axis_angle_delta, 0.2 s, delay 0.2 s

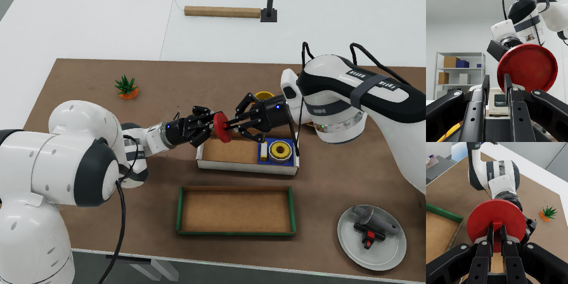R 465 60 262, -4 88 -47, 89 24 38, 12. L 503 91 239, 5 -88 47, -100 -6 0, 23. Camera -4 16 949, 52 10 -85, 10 -99 -6

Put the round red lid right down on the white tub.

right position: 0.2 -0.1 -0.5; rotation: -0.05 0.99 -0.12 0.8; gripper: 0.0
left position: 0.1 -0.1 0.1; rotation: -0.06 -0.37 -0.93 0.6; gripper: 2.2
